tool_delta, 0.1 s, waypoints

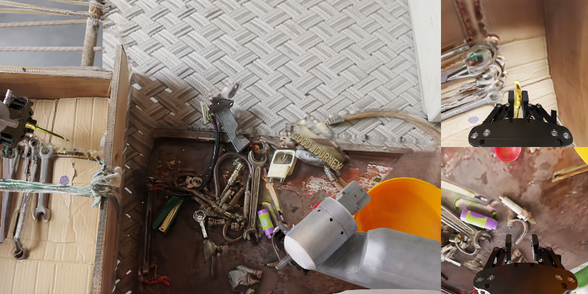R 122 933 101, -3 100 1, 65 3 -76, 27. L -361 896 333, 4 97 25, 30 -25 92, 10. Camera 988, 0 95 31, 100 0 0

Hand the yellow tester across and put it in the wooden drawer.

R497503503498500501501 L497497515503498499490
